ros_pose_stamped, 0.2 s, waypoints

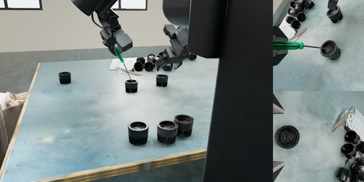R 560 -174 95, 64 7 -77, 10 -99 0, 86. L 550 60 190, 59 -30 -75, -10 89 -44, 17. Camera -419 270 371, 90 -28 -34, -29 -96 1
right_pose: {position: {x: 0.5595, y: -0.1740, z: 0.0946}, orientation: {x: -0.938, y: -0.048, z: -0.342, w: 0.018}}
right_gripper: {position: 0.0865}
left_pose: {position: {x: 0.5499, y: 0.0597, z: 0.1905}, orientation: {x: -0.114, y: 0.929, z: -0.199, w: 0.291}}
left_gripper: {position: 0.0170}

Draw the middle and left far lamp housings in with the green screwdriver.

right_pose: {position: {x: 0.5596, y: -0.1737, z: 0.0948}, orientation: {x: -0.938, y: -0.048, z: -0.342, w: 0.018}}
right_gripper: {position: 0.0877}
left_pose: {position: {x: 0.5452, y: 0.0608, z: 0.1961}, orientation: {x: -0.115, y: 0.928, z: -0.198, w: 0.293}}
left_gripper: {position: 0.0000}
